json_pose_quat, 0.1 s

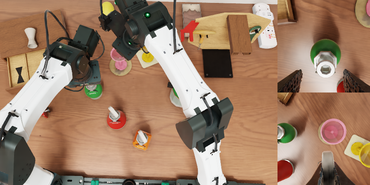R 414 27 219, 22 32 -92, 81 -59 -1, 11. L 341 151 133, 19 5 -98, 19 -98 -1, 52. Camera 47 -26 869, 32 1 -95, 3 -100 0
{"right": {"position": [0.414, 0.027, 0.219], "rotation": [0.094, -0.873, -0.445, -0.176], "gripper": 0.011}, "left": {"position": [0.341, 0.151, 0.133], "rotation": [0.015, -0.991, -0.092, -0.097], "gripper": 0.052}}

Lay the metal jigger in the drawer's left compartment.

{"right": {"position": [0.400, 0.050, 0.215], "rotation": [0.093, -0.873, -0.445, -0.177], "gripper": 0.000}, "left": {"position": [0.371, 0.187, 0.152], "rotation": [0.010, -0.987, -0.098, -0.124]}}
